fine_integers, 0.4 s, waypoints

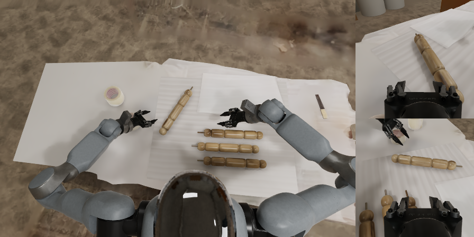R 473 -131 184, 22 61 -76, 94 -34 0, 46. L 540 231 83, 54 -55 -64, -73 -68 -3, 64. Camera -1 0 1277, 40 7 -91, 3 -100 -6
47334,-13054,18388,-21548,-15053,-7898,4642,53995,23061,8308,23706,-10462,11332,6425

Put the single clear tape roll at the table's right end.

47310,-13036,18385,-21548,-15062,-7892,4562,55520,40196,9700,22199,-15526,6943,4785
